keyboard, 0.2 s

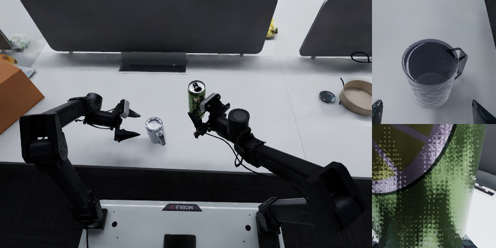R 22 620 470, -70 16 70, 71 0 71, 58. L -217 729 484, 88 47 9, 11 -2 -99, 87. Camera 833, -2 83 55, 100 3 0

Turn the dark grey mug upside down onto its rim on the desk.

R> a22 f10 w4 q1 x11 L> a19 r15 s2 j3
